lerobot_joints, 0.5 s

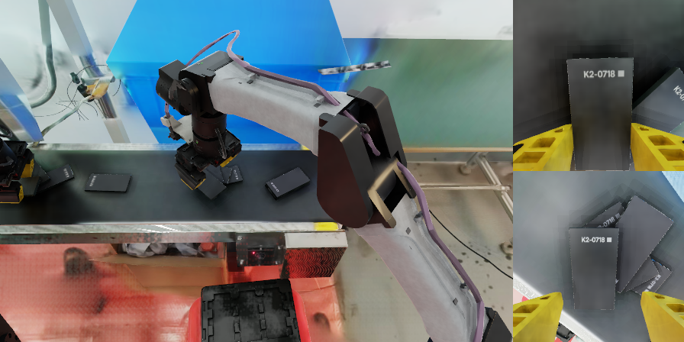R joints 46 143 133 -72 0 1, 357 63 64, 9 10 -99, 72 -70 0, 64. L joints 21 114 74 -43 -4 -70, 357 458 25, 11 11 -99, 99 2 11, 43. Camera -53 -5 577, 62 -4 -78, -4 -100 3
{"right_j1.pos": 46.2, "right_j2.pos": 143.4, "right_j3.pos": 133.1, "right_j4.pos": -71.7, "right_j5.pos": 0.2, "right_j6.pos": 0.5, "right_grip.pos": 68, "left_j1.pos": 21.0, "left_j2.pos": 113.8, "left_j3.pos": 74.4, "left_j4.pos": -42.6, "left_j5.pos": -3.6, "left_j6.pos": -70.0, "left_grip.pos": 46}

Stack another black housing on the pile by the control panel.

{"right_j1.pos": 46.8, "right_j2.pos": 143.4, "right_j3.pos": 132.4, "right_j4.pos": -70.2, "right_j5.pos": 0.8, "right_j6.pos": 1.5, "right_grip.pos": 68, "left_j1.pos": 21.0, "left_j2.pos": 113.8, "left_j3.pos": 74.4, "left_j4.pos": -42.6, "left_j5.pos": -3.6, "left_j6.pos": -70.0, "left_grip.pos": 36}
